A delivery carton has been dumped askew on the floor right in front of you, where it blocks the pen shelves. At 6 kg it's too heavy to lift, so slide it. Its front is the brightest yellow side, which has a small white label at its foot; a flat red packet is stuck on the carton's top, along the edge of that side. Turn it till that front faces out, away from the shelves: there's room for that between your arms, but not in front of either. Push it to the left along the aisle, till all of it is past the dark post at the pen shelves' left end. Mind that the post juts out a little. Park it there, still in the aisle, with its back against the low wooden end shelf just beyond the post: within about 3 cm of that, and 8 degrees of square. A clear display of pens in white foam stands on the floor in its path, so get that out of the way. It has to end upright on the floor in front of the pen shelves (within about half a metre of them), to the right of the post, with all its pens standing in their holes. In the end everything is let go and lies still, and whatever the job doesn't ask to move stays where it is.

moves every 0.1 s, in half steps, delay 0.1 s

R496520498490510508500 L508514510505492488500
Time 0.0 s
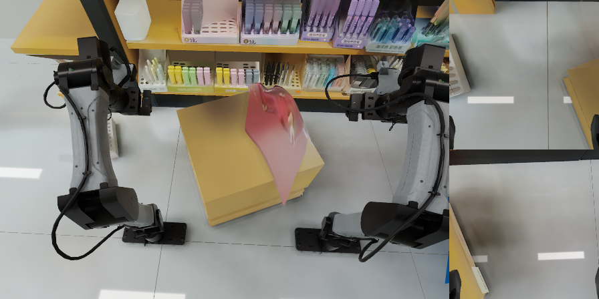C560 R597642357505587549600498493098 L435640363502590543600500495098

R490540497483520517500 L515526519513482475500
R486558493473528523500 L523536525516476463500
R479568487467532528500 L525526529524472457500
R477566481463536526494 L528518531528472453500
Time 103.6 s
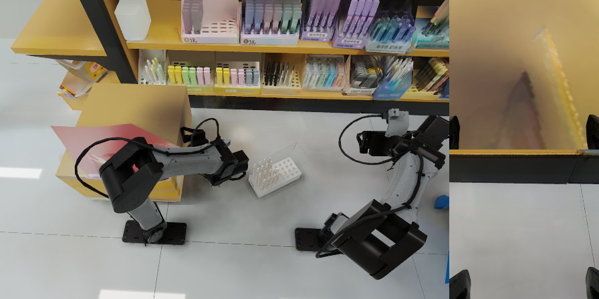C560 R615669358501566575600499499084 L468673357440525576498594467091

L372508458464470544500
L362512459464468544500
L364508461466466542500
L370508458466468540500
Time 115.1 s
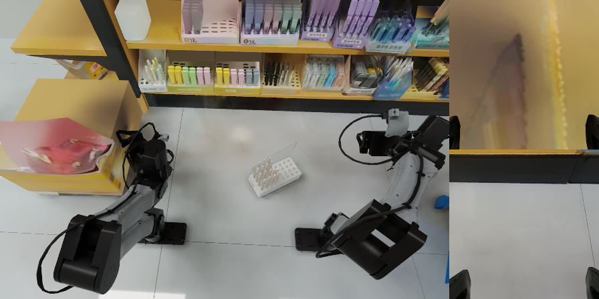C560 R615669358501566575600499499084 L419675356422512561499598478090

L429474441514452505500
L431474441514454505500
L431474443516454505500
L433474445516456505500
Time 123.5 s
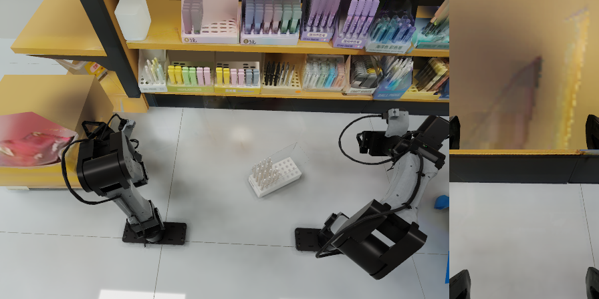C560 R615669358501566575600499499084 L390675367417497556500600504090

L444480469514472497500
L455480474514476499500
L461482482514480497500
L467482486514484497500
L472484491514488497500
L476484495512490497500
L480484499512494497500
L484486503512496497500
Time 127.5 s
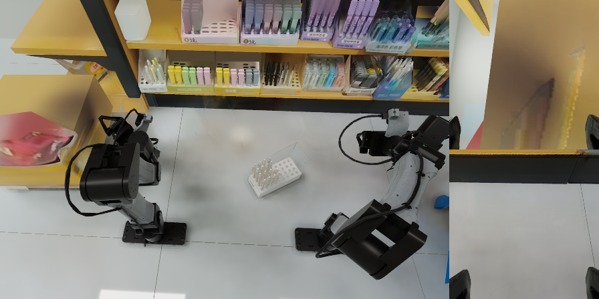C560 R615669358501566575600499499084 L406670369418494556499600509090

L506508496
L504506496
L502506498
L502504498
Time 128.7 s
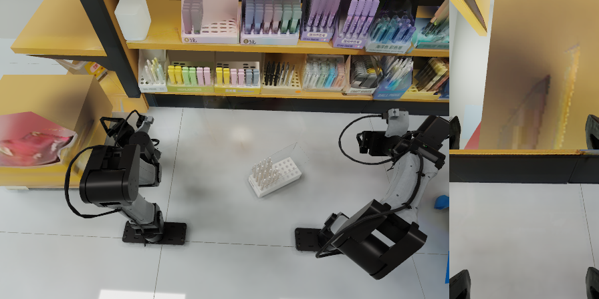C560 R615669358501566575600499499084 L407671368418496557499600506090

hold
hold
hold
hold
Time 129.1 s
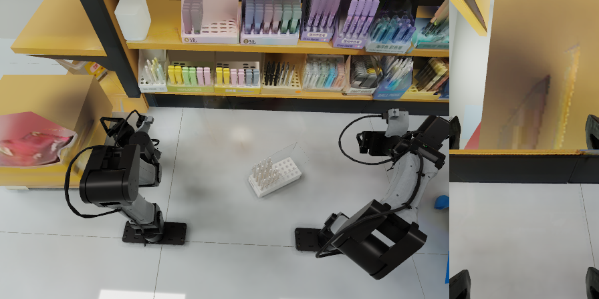C560 R615669358501566575600499499084 L407671368418496557499600506090

hold
hold
hold
hold
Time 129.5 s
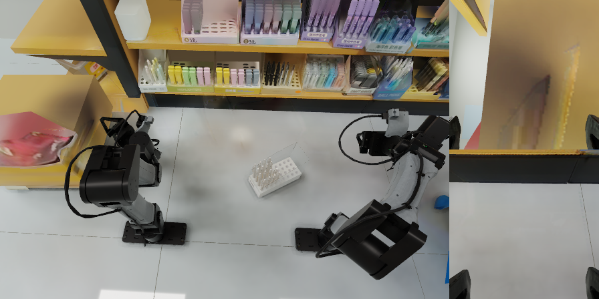C560 R615669358501566575600499499084 L407671368418496557499600506090

done
